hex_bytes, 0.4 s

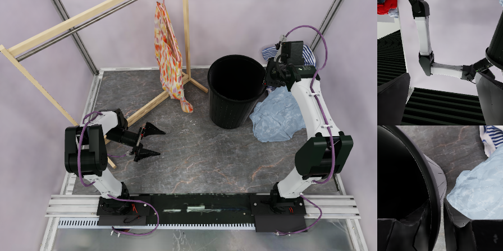R 277 707 609, -10 69 72, 97 22 -8, 14. L -143 790 377, 92 36 -18, 18 4 98, 84. Camera 963, -3 87 50, 100 4 0

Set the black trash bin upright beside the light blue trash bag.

8128027E68027FF7F1760800800800800800800000
